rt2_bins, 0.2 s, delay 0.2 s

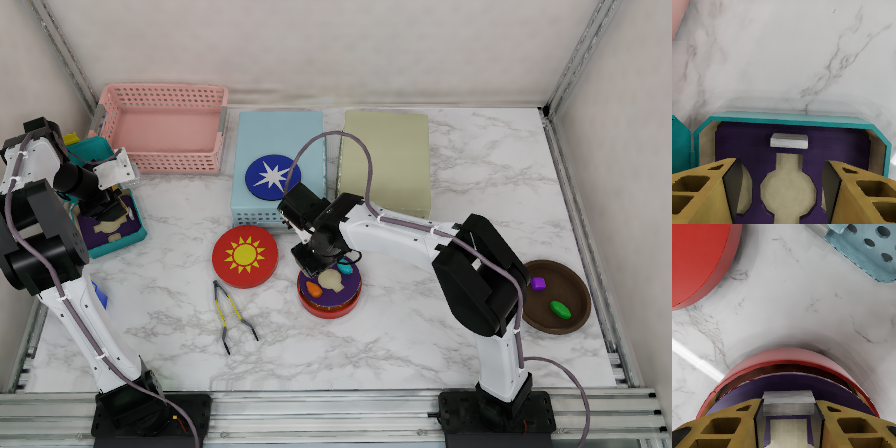R 283 19 63, 21 17 -96, 62 -79 0, 25. L 419 433 69, 23 -31 -92, -89 -44 -8, 42. Camera -170 -2 969, 51 -2 -86, -1 -100 1

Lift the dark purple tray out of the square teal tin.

0 128 128 124 126 130 128 255 128 128 128 128 128 128 140
